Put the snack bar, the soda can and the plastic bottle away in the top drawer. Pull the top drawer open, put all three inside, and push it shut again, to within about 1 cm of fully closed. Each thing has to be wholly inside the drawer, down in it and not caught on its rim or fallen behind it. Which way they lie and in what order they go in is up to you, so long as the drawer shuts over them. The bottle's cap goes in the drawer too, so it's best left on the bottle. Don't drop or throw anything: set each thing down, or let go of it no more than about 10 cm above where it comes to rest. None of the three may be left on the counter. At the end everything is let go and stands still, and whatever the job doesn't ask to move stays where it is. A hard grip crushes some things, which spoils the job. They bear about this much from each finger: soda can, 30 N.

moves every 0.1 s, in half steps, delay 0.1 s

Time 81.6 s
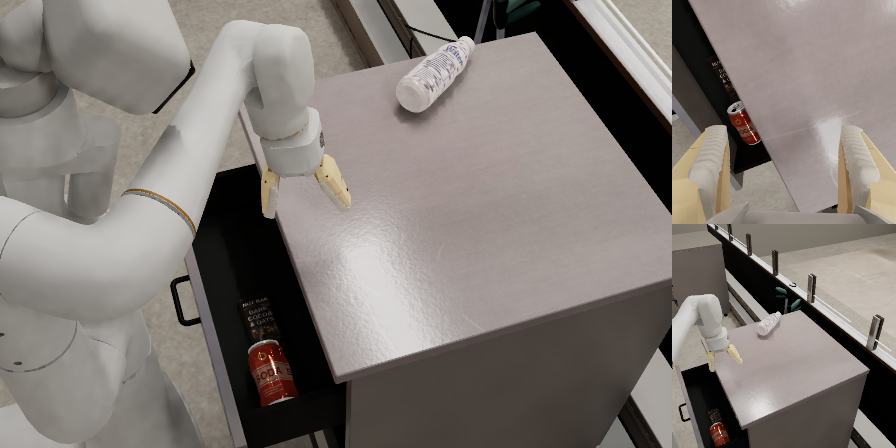C553 R488745441516598492401517504096e417682375

R516496527505504497500
R516496529506504499500
R516498529506504499500
R514498528506504499500
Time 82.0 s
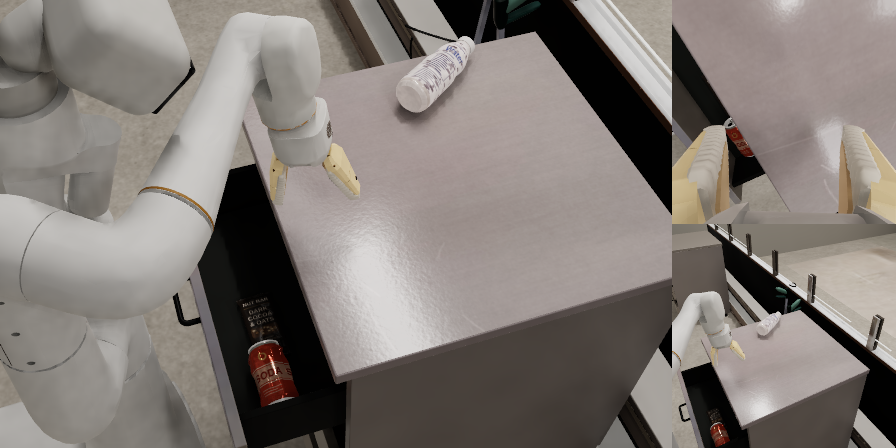C553 R492744446518598496402519509097e422682375

R511498522
R513496522505502497505
R513496524505504497505
R514496528506504499500
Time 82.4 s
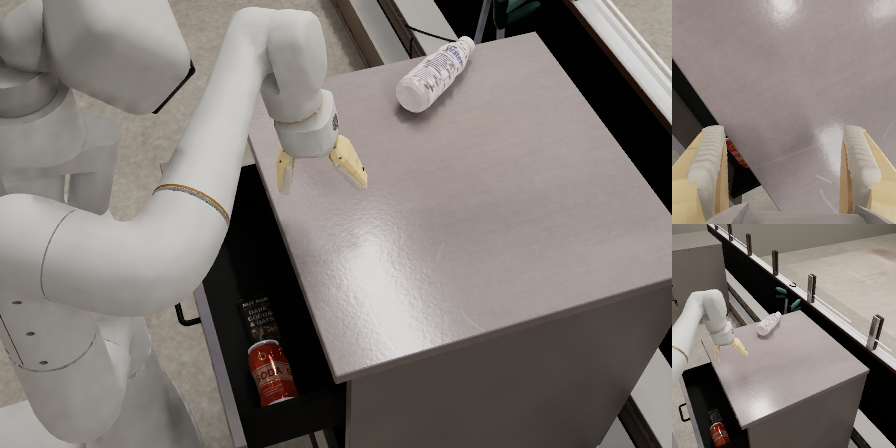C553 R494743450520598499403520512100e427683376

R514496530506504499500
R516496527505504497500
R516496527505502497500
R514496528508502498500
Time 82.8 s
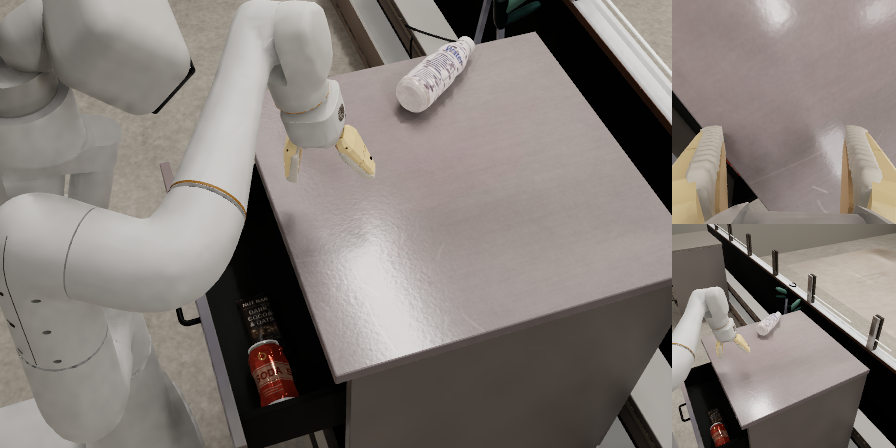C553 R497742456522597502404522516102e431684377

R511498522506502499500
R513498522506504499500
R515498526506504499500
R516498527505504497500
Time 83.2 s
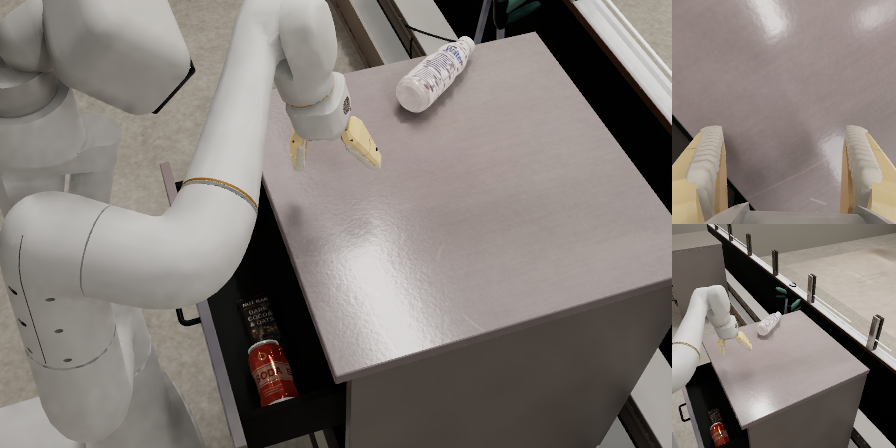C553 R500741460524597505404522519102e435684378

R516498527505504497500e516494511
R516496527508504498500
R509490535507502496500
R511494533505502497500
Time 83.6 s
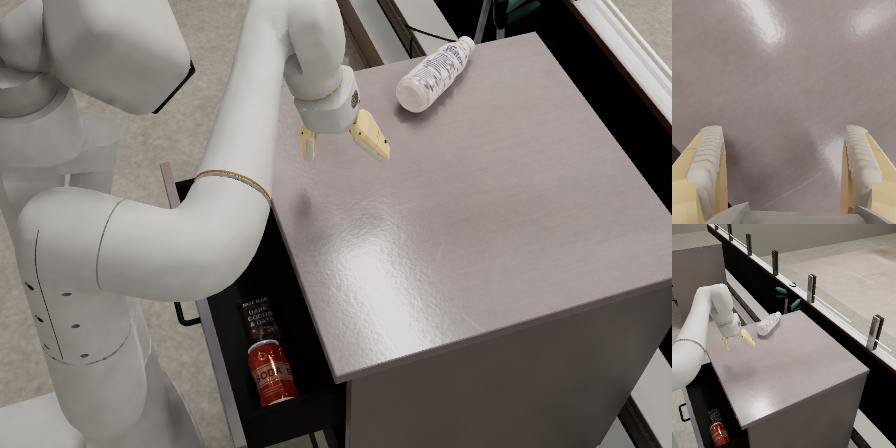C553 R503741465526596509406523524102e438684380

R513498522504502499500
R513500522506502499500
R515498524505504497500
R515498526505504497500
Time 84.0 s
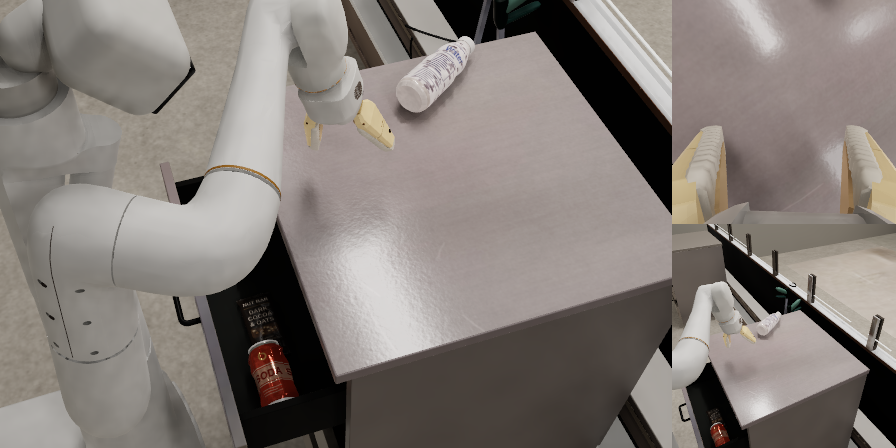C553 R506740470528595512407524526102e442685382

R516498527506504499500
R516498527508504498500
R516500529508504498500
R516498527505506497500
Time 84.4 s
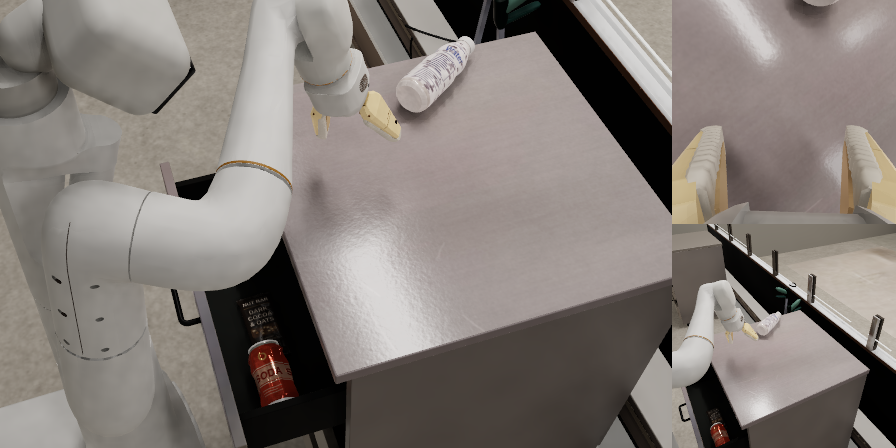C553 R509740475530594515408524530102e445685384

R513500522
R513500522506502499500
R515498524508504498500e508496511
R517498525506504499500
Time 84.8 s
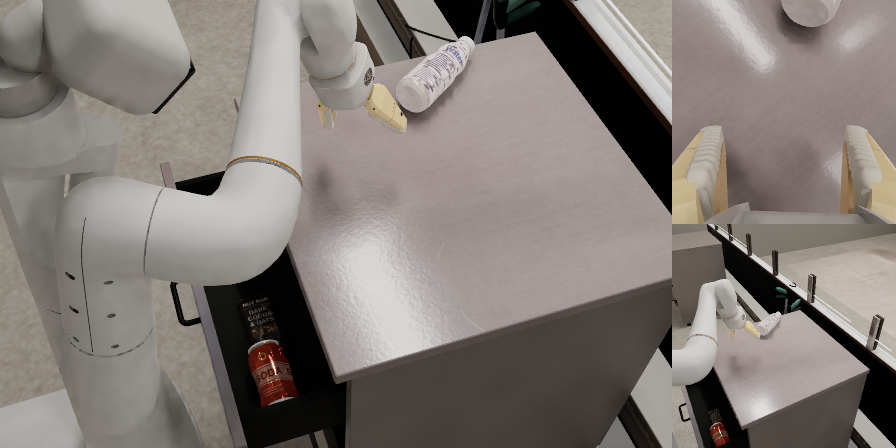C553 R512740479532593518409524535102e448686386

R510496531505502497500
R512496530507504496500
R516498527505504497500
R516498527506504499500
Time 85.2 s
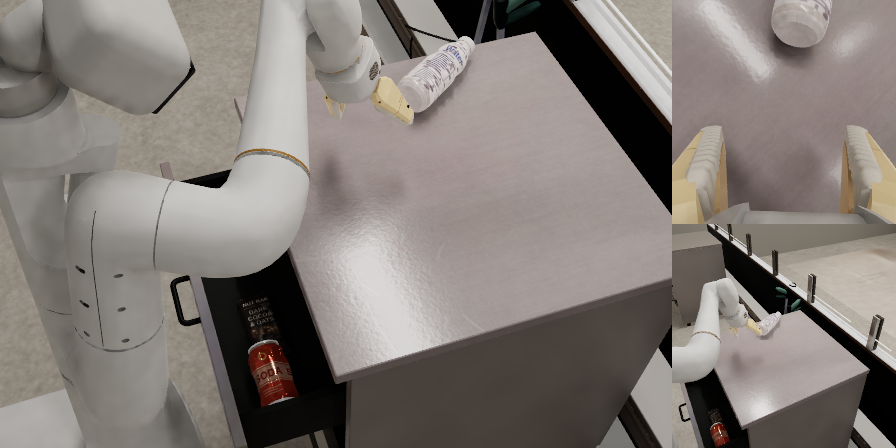C553 R515739484535591521411525538102e451686388

R511500522506502499500
R513500522506502499500
R515500524506504499500
R516500527506504499500
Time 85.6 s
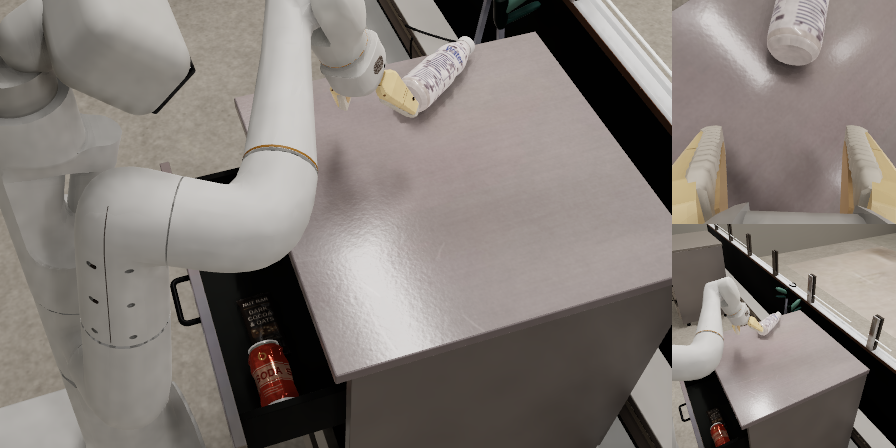C553 R517739489536590524412525541102e453686390

R516498527505504497500
R516498529505504497500
R516500529506504499500
R516500527508504498500
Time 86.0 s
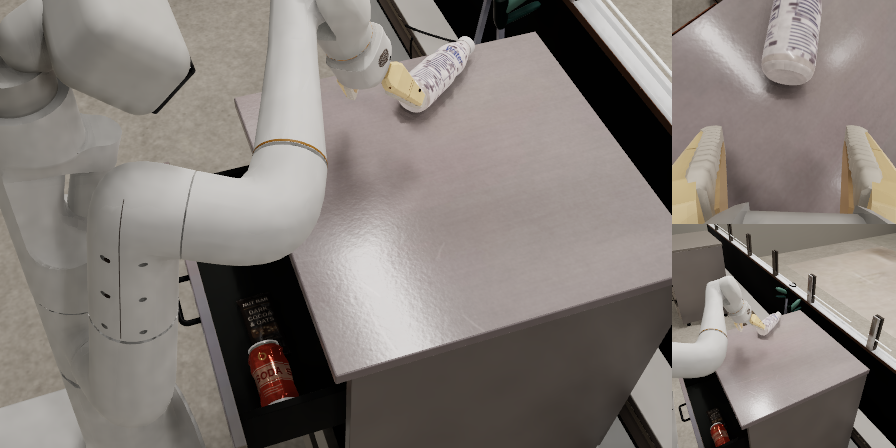C553 R520738494539588526414525545102e457687393

R512500520506504499500
R512498520504504499500
R515498526505504497500
R516500527505504497500
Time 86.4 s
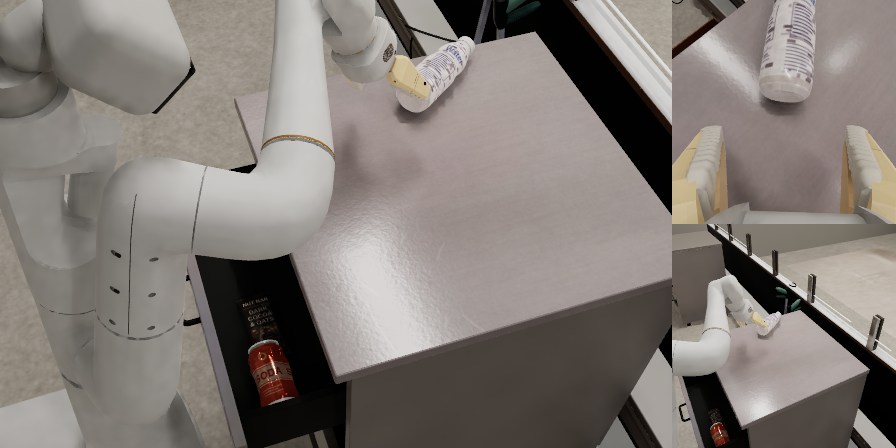C553 R523738499541586529416524549102e459688395

R516500527506504499500
R516500527508504498500
R516500527507504496500e507498517
R513500524505504497500
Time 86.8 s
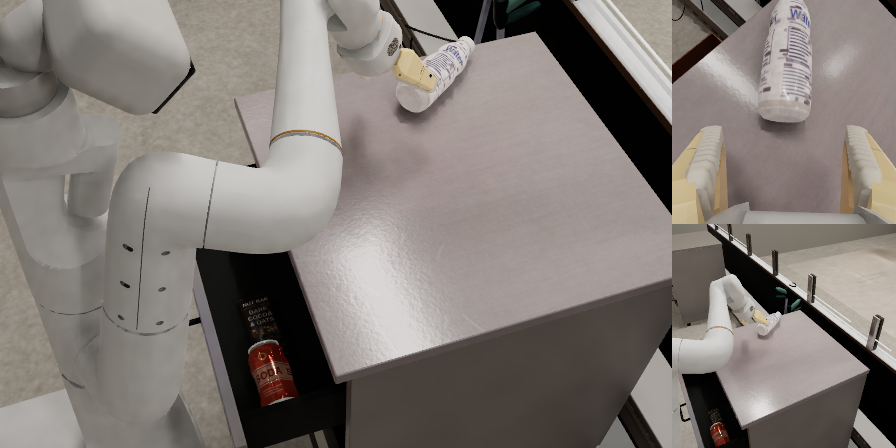C553 R527738504544584531418523552102e462689398

R505496525
R508496521504502499500
R512500518504504499500
R509500516504502499500
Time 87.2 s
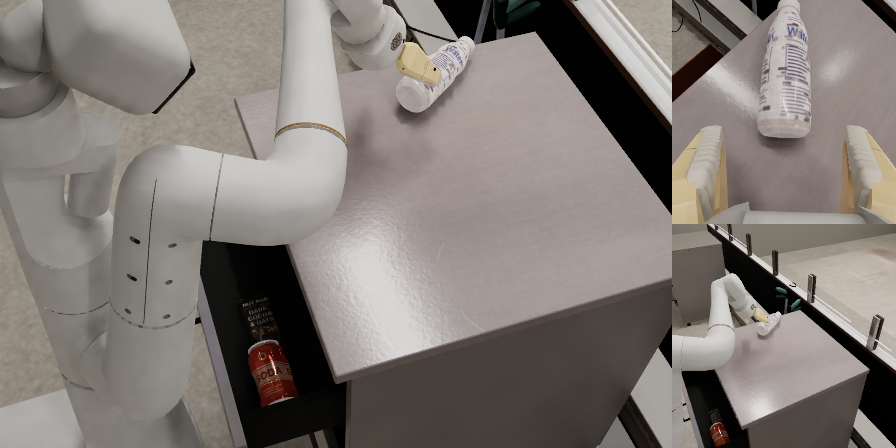C553 R529737508546583533420523555102e463689401

R507500517504502499500
R509500515
R509500515504502499500
R509500513
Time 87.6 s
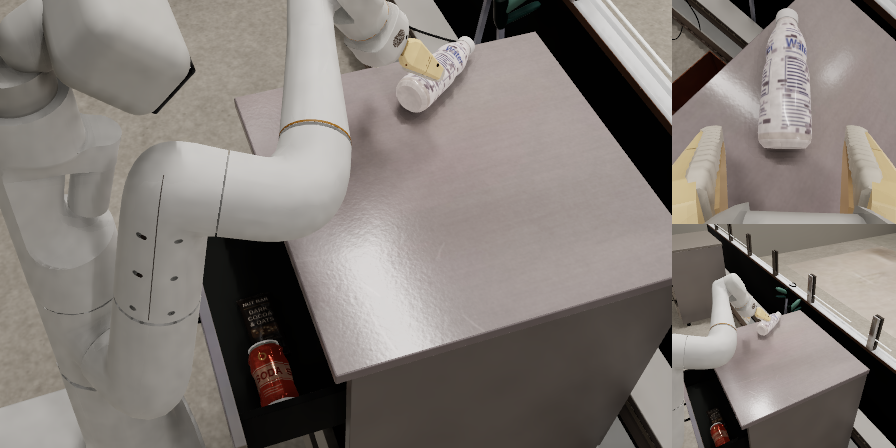C553 R530737511547581534420522556102e465689403

R506500509502502500500
R506500509
R506500509502502500500
R506500509
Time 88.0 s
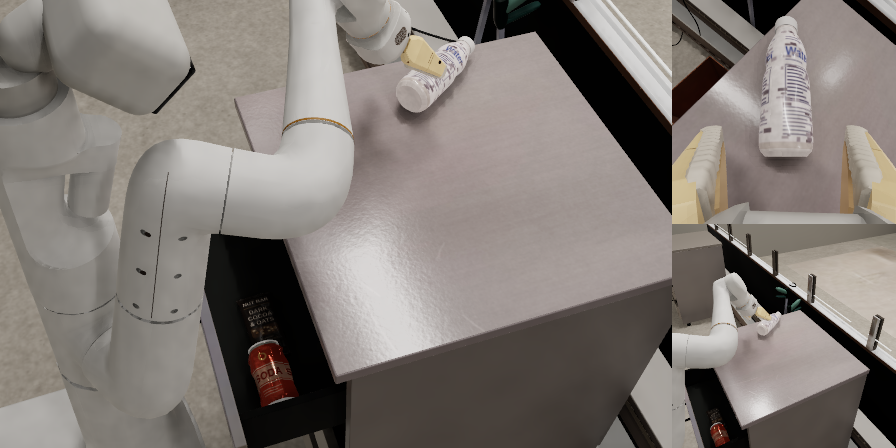C553 R531737513548581535421522558102e466690404

R506500509504502499500
R506500509
R505500507
R506500509502502498500
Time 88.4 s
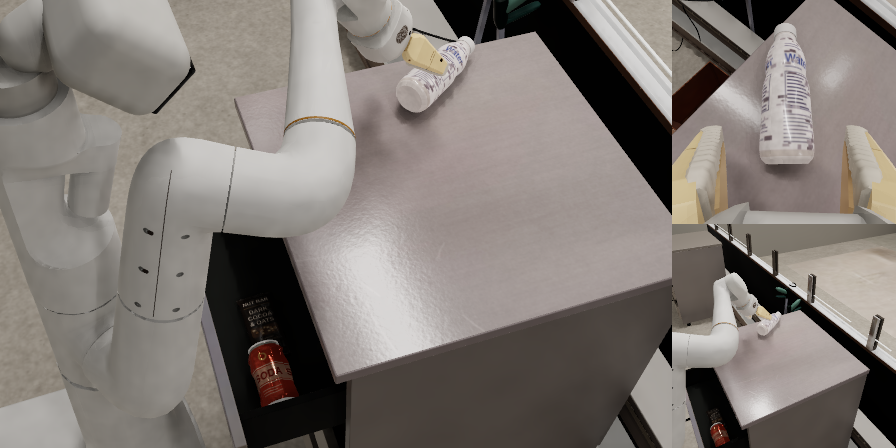C553 R532737514549580536422521559102e466690405

R506500509
R506502509502502500500
R505502507
R503500505
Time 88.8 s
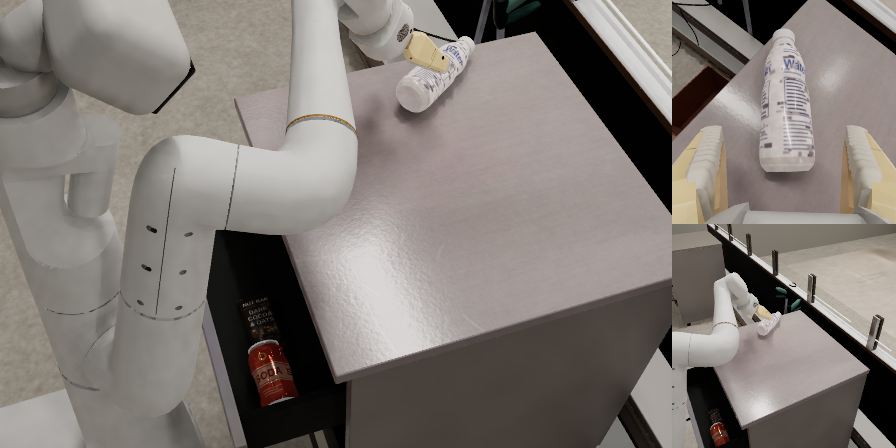C553 R533737516550579536423521560102e467690406

hold
hold
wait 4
R507510503
R512520508
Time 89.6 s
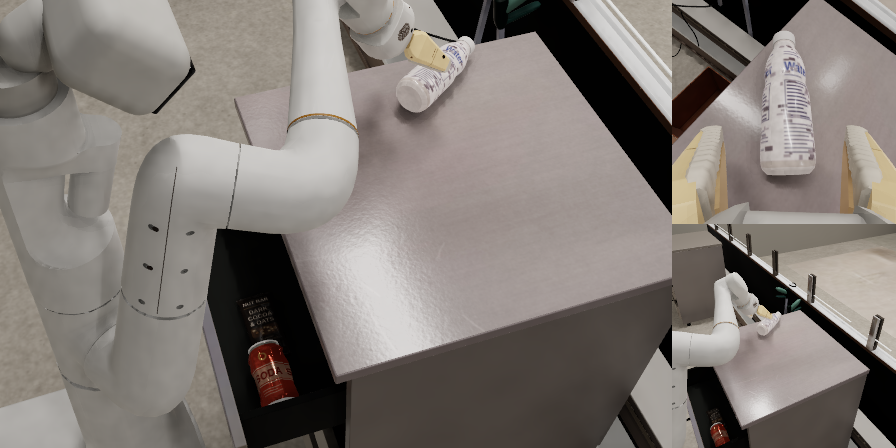C553 R534737516550579536423521560102e468691406

R515526511
R514528509
R515528511
R514528509
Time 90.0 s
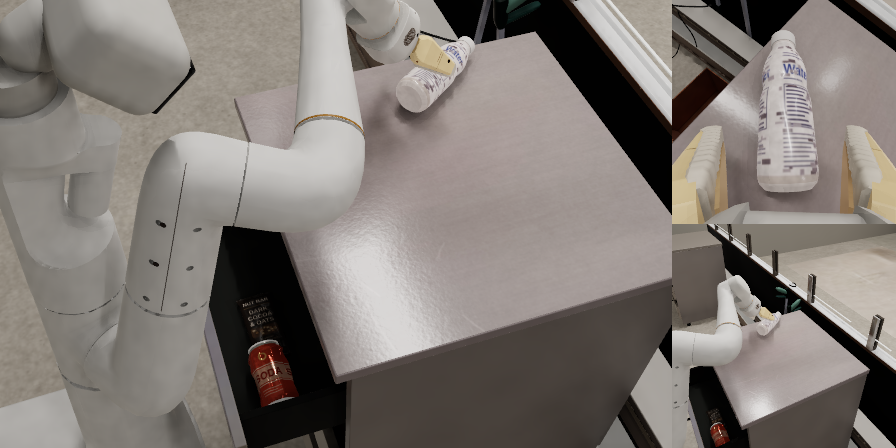C553 R537741518550579536423521560102e470692408

R513528512
R510522508
R510522508500500500492
R512524510500500500492
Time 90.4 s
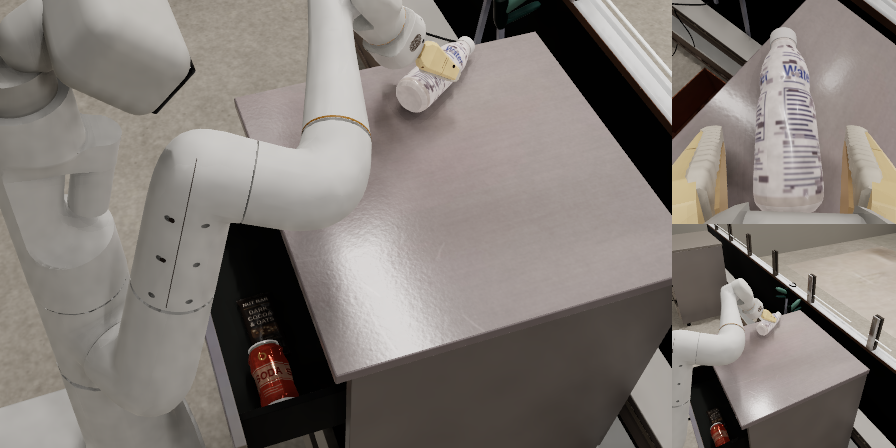C553 R539745520550579536423521561100e472693410

R514526509498500500494
R515526511
R513526514
R513526512
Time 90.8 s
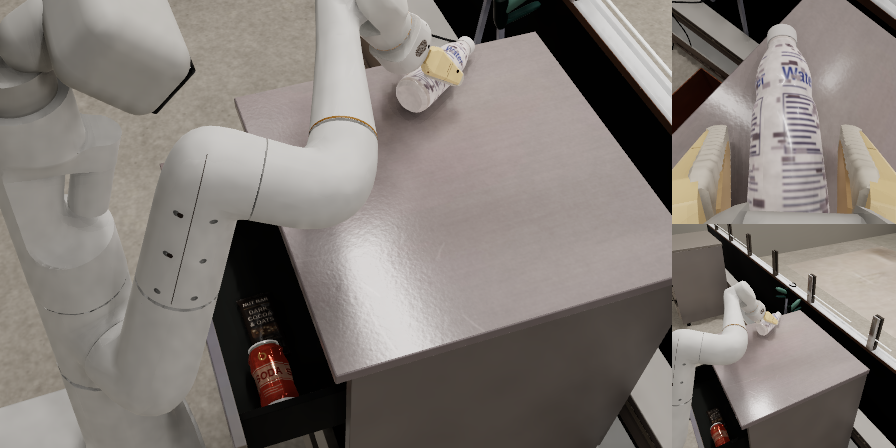C553 R542750522550579536423521561093e474695413

R515526511
R512520508
R505510505500498500492
R500502502502498500492
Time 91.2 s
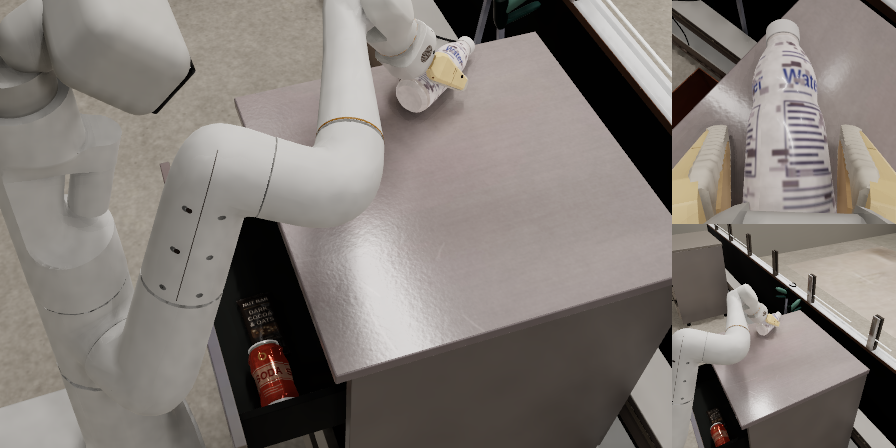C553 R544754524550579536423521560091e476696415

R500500500500500500484
R500500498500500500484
R500500500500500500484
R500500500500500500484
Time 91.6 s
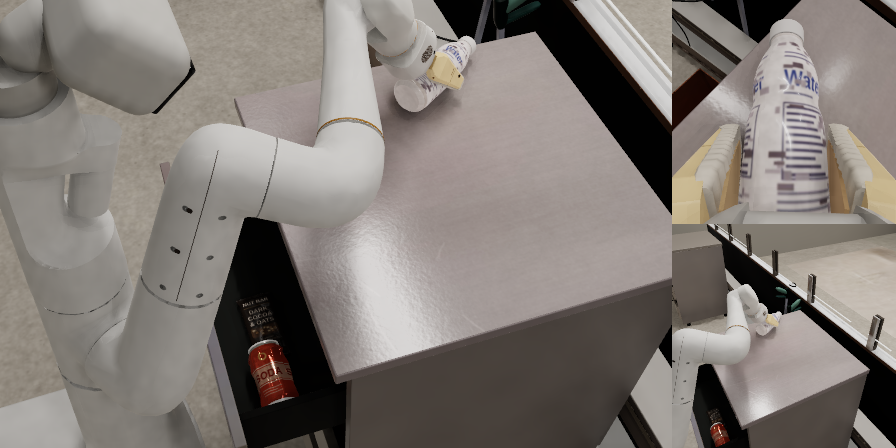C553 R545754525550579536423521560072e476696414

R500500498500500500484
R500500498500500500484
R500500498500500500484
R500500500500500500492
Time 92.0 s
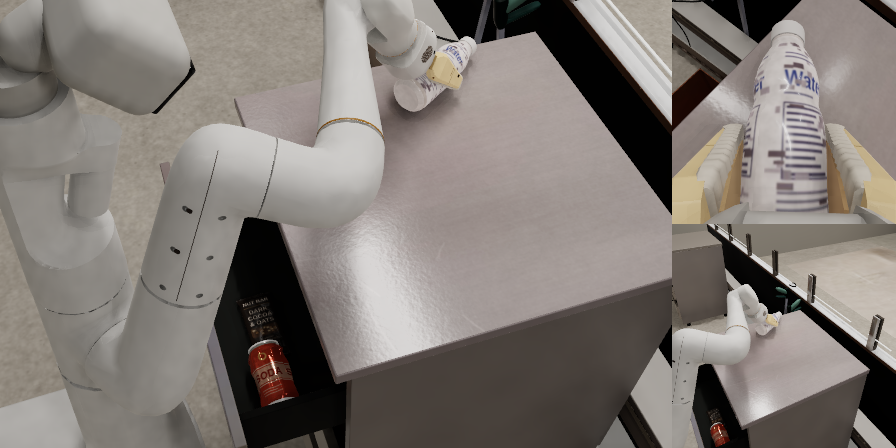C553 R545754524550579536423521560067e476696414

R500500500500500500492
R500488500500500500492
R500476500
R500466502
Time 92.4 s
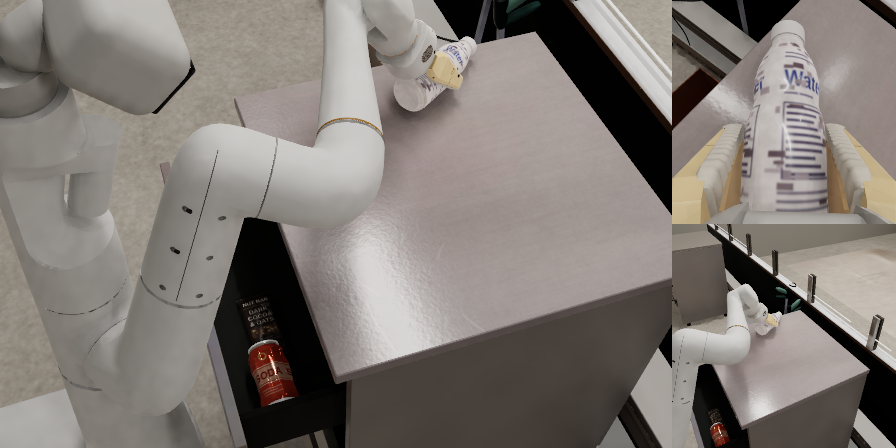C553 R545753524550579536423521560067e476696414

R498478502
R492482500
R485480495
R480474494
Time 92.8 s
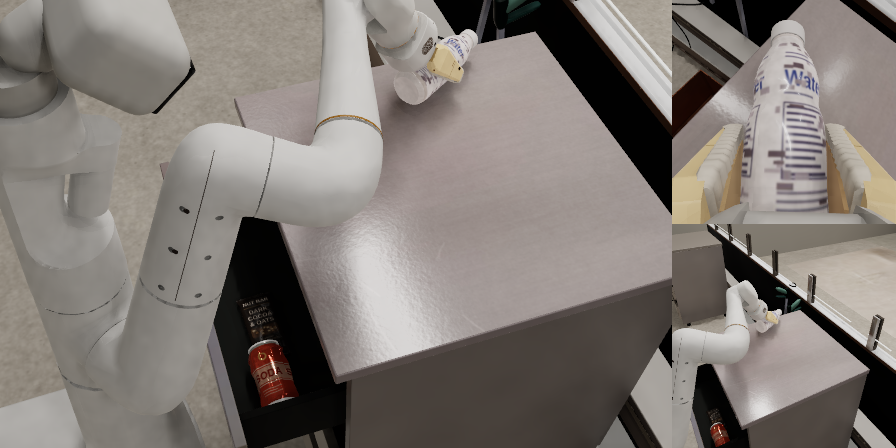C553 R544749524550579536423521560067e475695414

R480474492
R482474491
R482474491
R489482494
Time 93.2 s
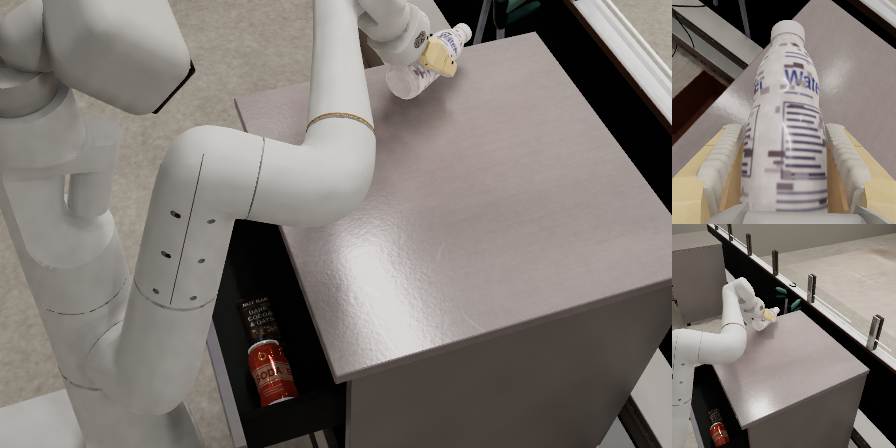C553 R540744522550579536423521560067e473694412

R495492497
hold
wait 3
R489500494500496502490
R479500488500494502490
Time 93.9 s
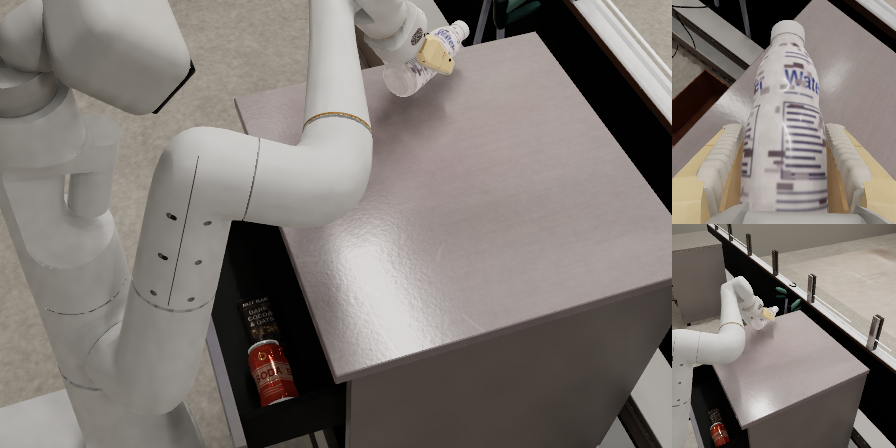C553 R539743521549579537422521560067e472693411

R478496484500494502490
R476496484500494502490
R476498484500494502490
R476498482500492502490
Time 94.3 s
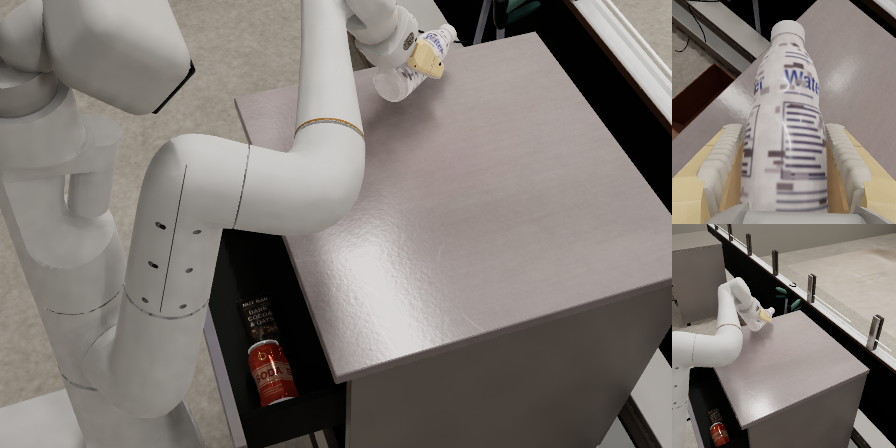C553 R534743519546580539419519556067e469692407

R476496482500492502490
R483496487
R483498487500496500490
R479500486500492502490
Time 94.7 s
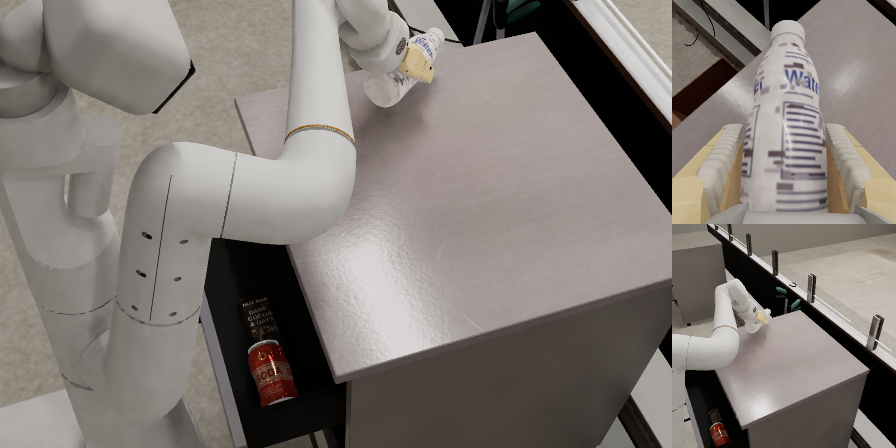C553 R529743516543580541417519552067e466690402

R476496484500492502490
R478496482502494502490
R476498484502494502490
R478498482500494502490
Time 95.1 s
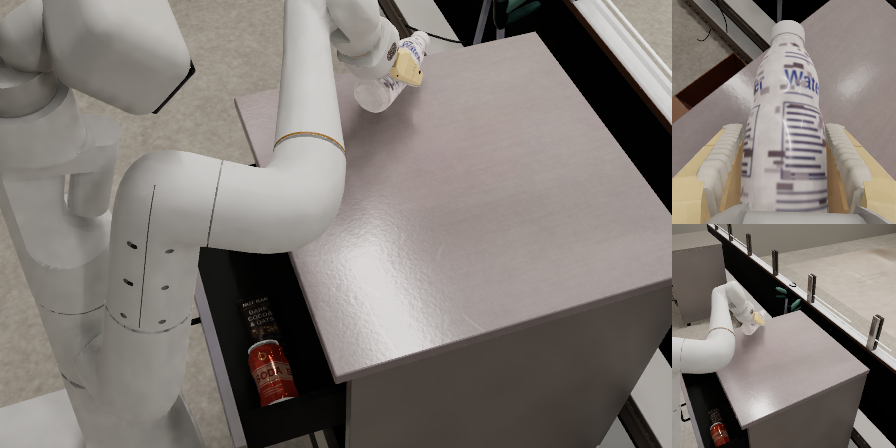C553 R524743513539581544413517547067e462689398

R476498484500492502490
R483496487
R485496485500496500490
R477498486500494502490
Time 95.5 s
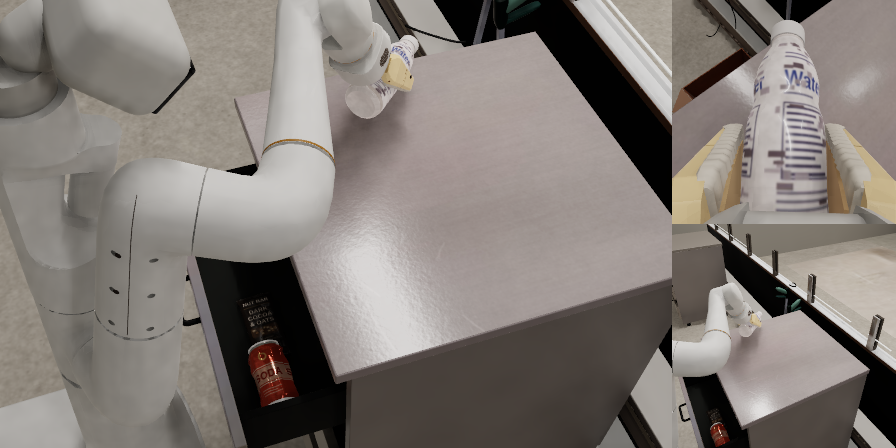C553 R520743510536581545411516543067e458688394

R476498484500494502490
R476498484500492502490
R476498484500492502490
R478498482500494502490
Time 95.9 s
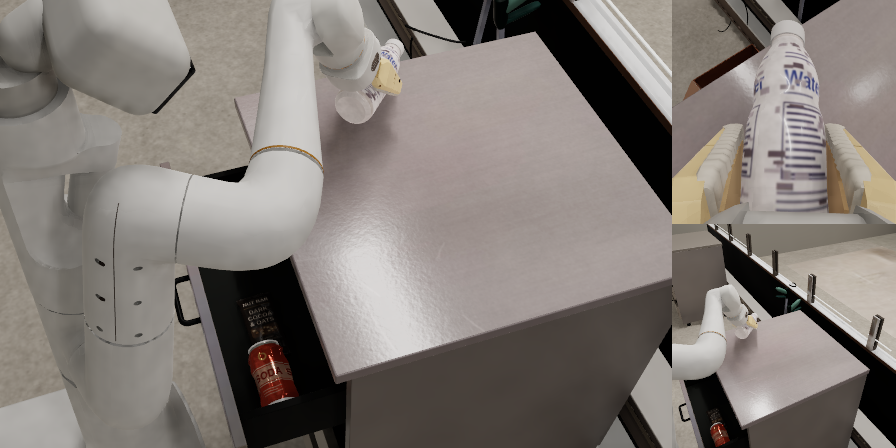C553 R514743507532582547408514538067e455687391

R478498484500494502490
R483498487
R483498487502496502490
R477498486502492502490
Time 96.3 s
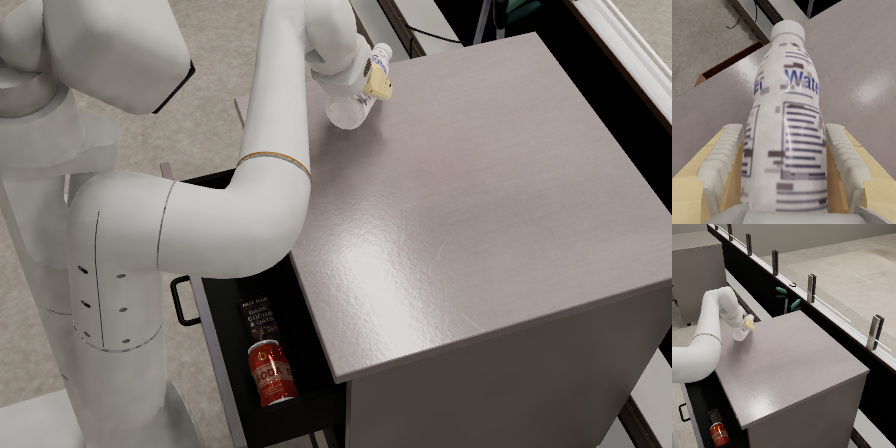C553 R510743505529582549407513534067e450686388

R478498482500494502490
R478498484500494502490
R476498484500494502490
R476498484500494502490
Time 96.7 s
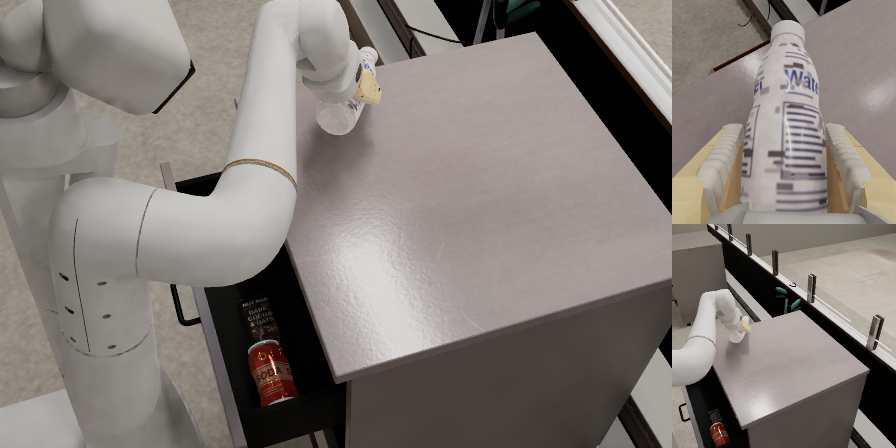C553 R505743502525583550405511529067e446685384

R476498484500492500490
R483498487
R483498487500496502490
R479500486502494502490
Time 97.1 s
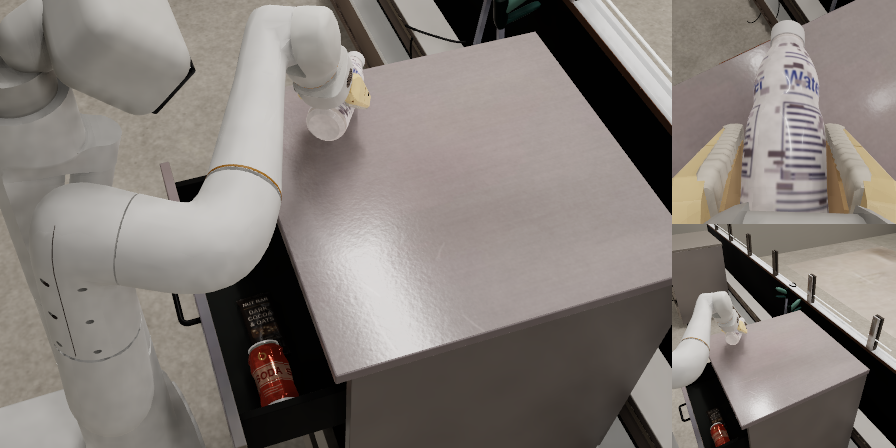C553 R500743499521583551403510524067e441684382

R478500484502494502490
R478500482500494502490
R476500484500494502490
R476500484500494502490
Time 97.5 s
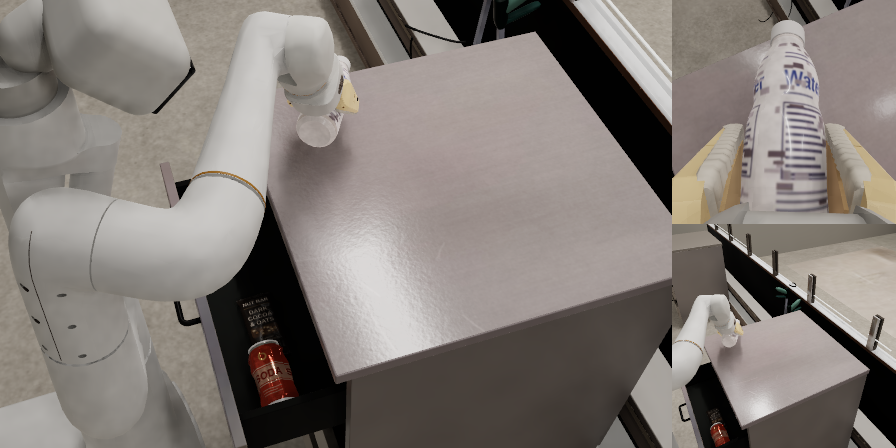C553 R495744496517583553402508519067e436684379

R476500484500494502490
R484500489
R483498487502496500490
R479500486502494502490
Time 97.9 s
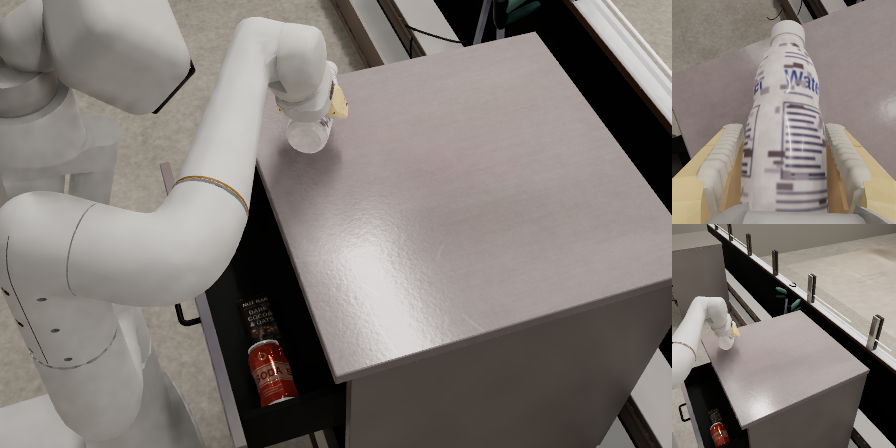C553 R490744493514583554401507515067e431683377

R478500484500496502490
R476500484500494502490
R476500484500494500490
R478500484500494500490
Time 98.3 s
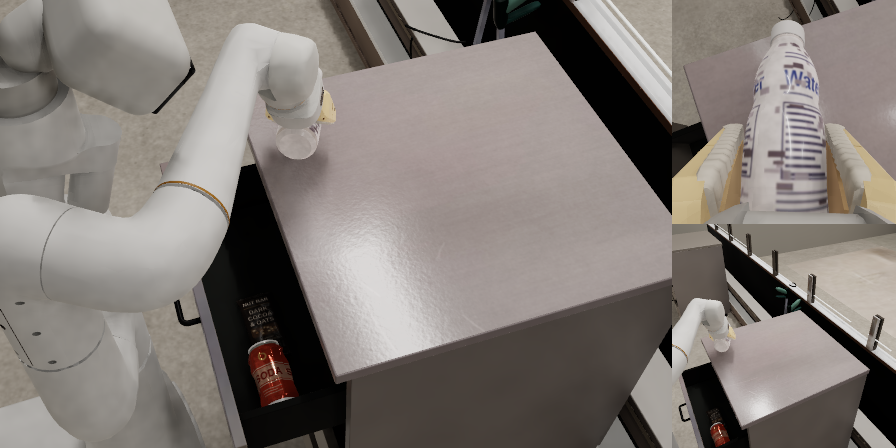C553 R485744490510583555401505510067e425682376

R476500484502494502490
R484500489
R483500487500496500490
R477500486500494502490
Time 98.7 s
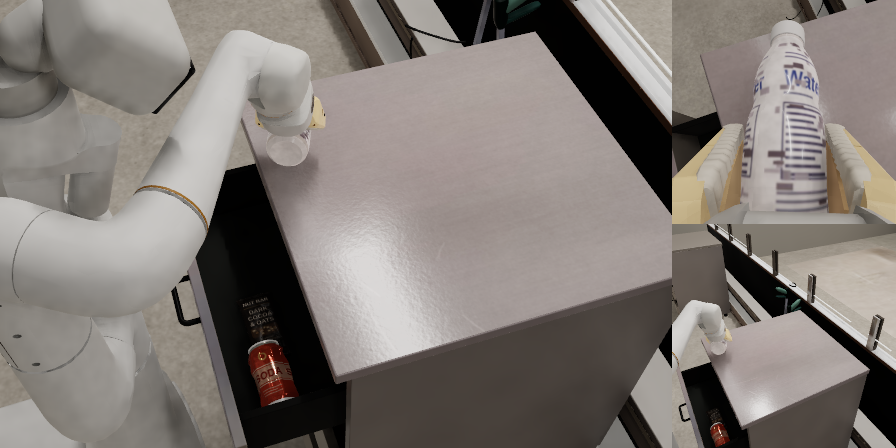C553 R481745488507583555400504506067e420682374

R476500484500494502490
R478500484500494502490
R478502484500496502490
R478502482500496502490
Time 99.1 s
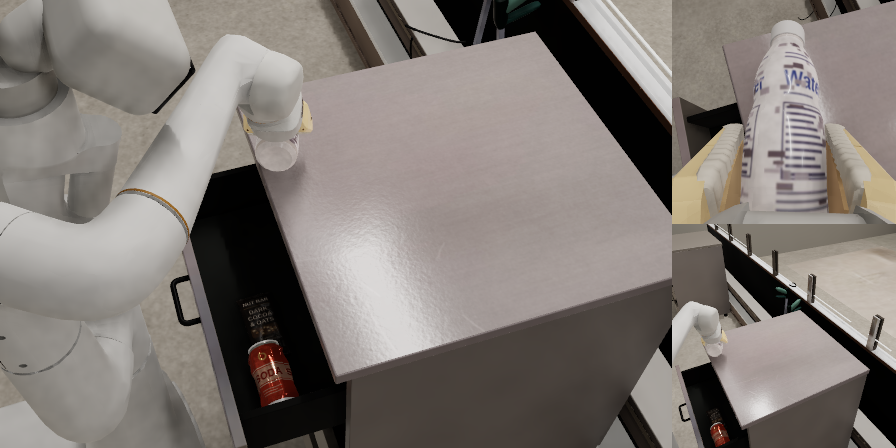C553 R475745485502583556400502501067e414681373

R478500482500494502490
R485500487
R485500487500496500490
R479500486500494500490
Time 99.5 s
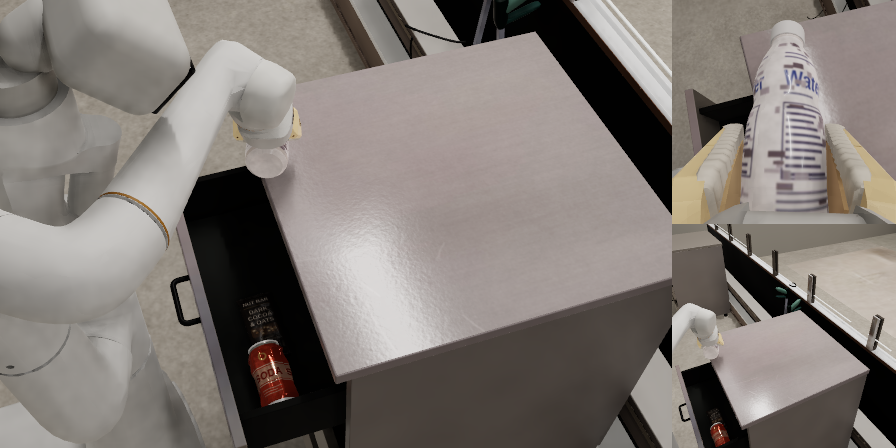C553 R471745482499583556400501497067e409681373

R478502482500494502490
R478502482500494502490
R478502482500496502490
R476500484500494502490
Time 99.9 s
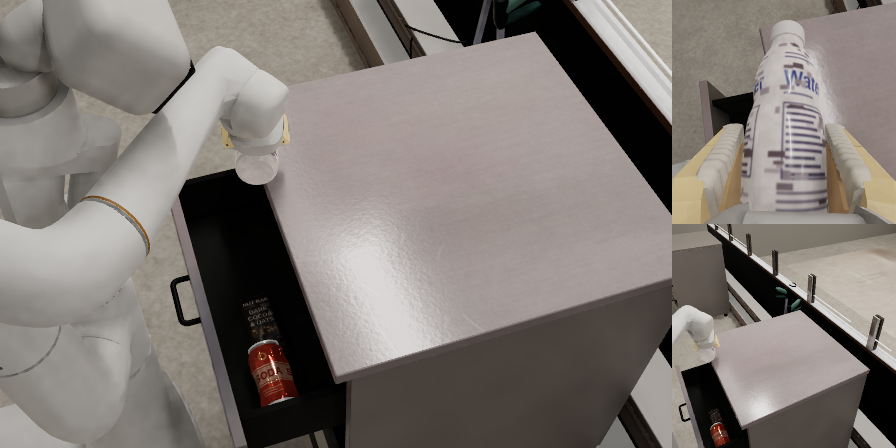C553 R466746479495582556400499492067e404681372

R476500484500494502490
R483500487
R485508489500496500490
R483514487500494500490
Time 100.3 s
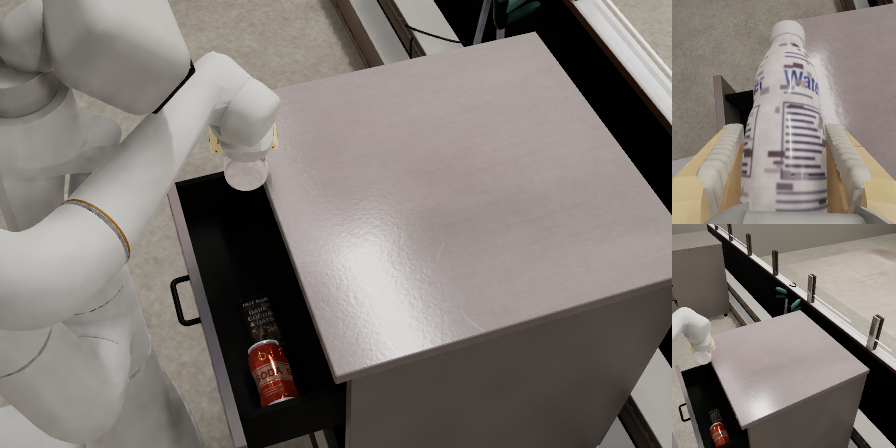C553 R461746476491582556401498488067e399681371

R481516487502494500490
R479514488502494500490
R479514488500494502490
R480514490500492502490
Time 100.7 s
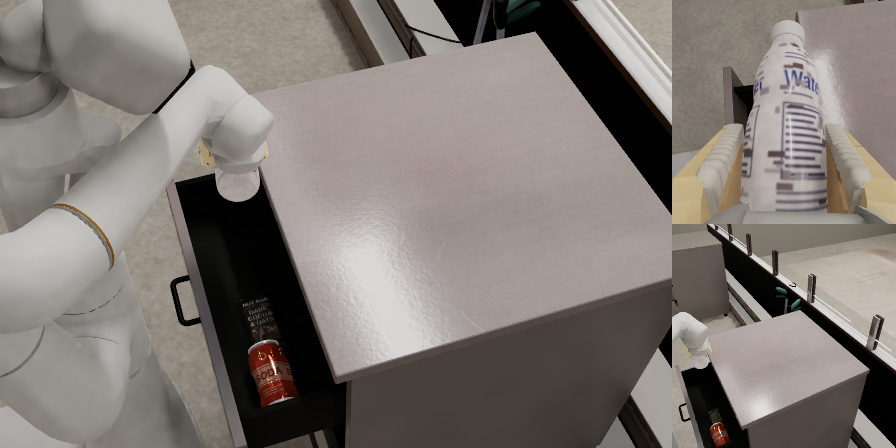C553 R457750474488582556402498483067e396682371

R480516490500492500490
R484512491
R491516496502496500490
R495522497
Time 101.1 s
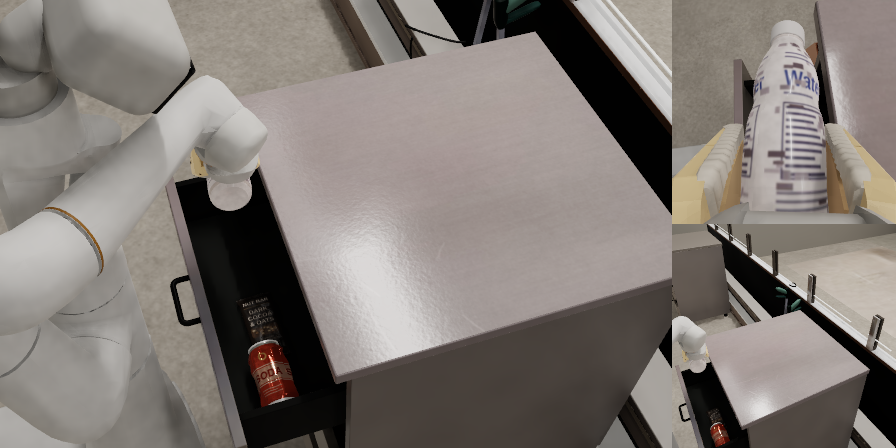C553 R453753472485582556402498478067e393682370

R495528497502496500490
R494528499
R494528499500496500490
R494528499500494500490
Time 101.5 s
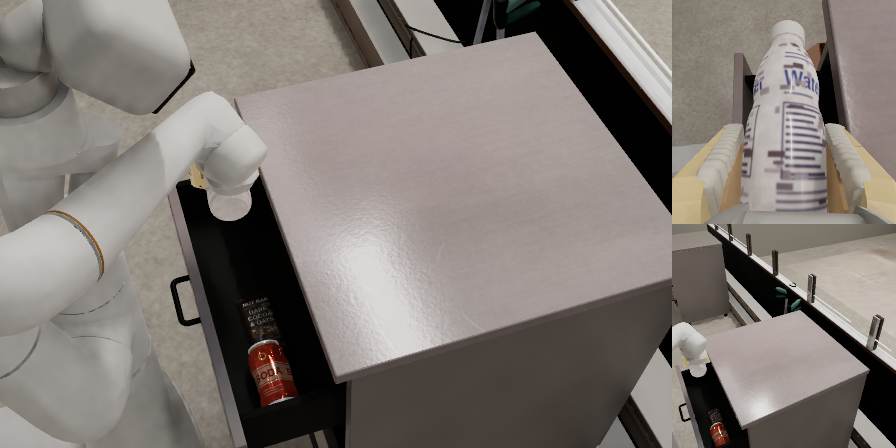C553 R452758471484581556403498476067e393682370

R494528499
R494522499502496500490
R496522501
R498526500
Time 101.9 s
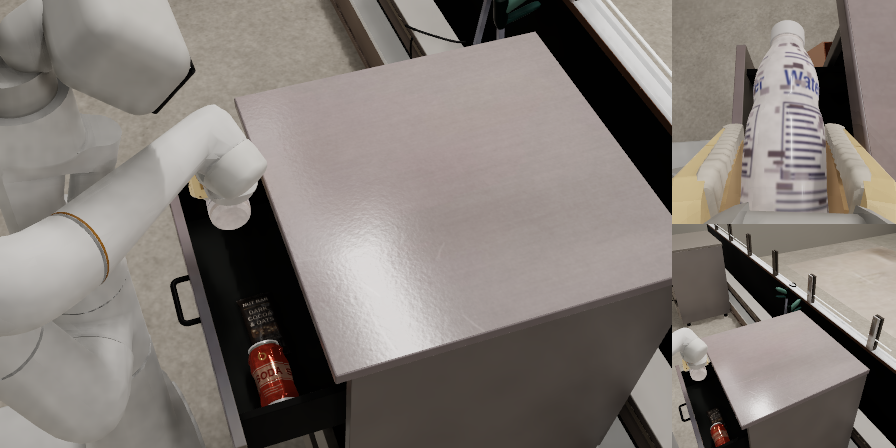C553 R451763471483581557404499473067e394682370

R498530500500498498490
R500530502
R498530502502498498490
R498530502
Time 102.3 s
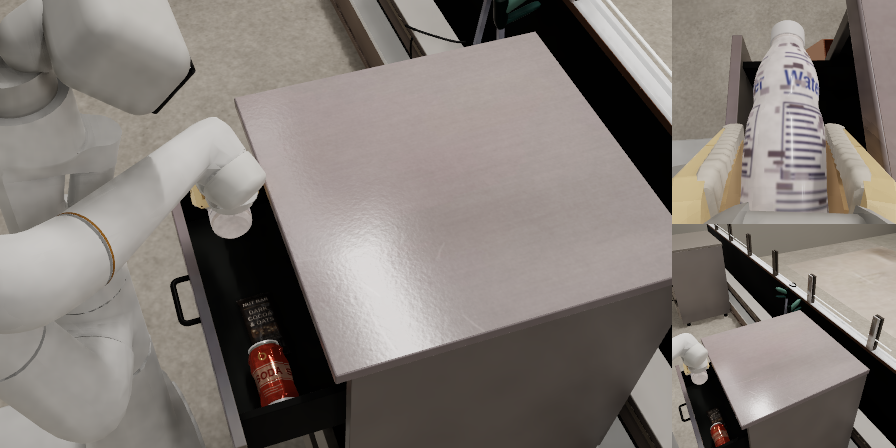C553 R451769471484581557404500472067e395682370

R498530500
R498522500
R500524500500498498490
R502528502
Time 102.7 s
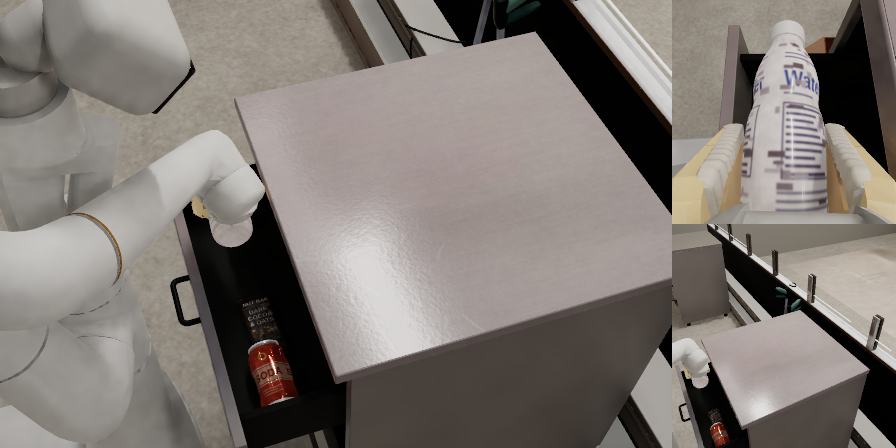C553 R451774471484581557404502472067e397682371

R500530502
R501530504502500498490
R501530504
R502530500
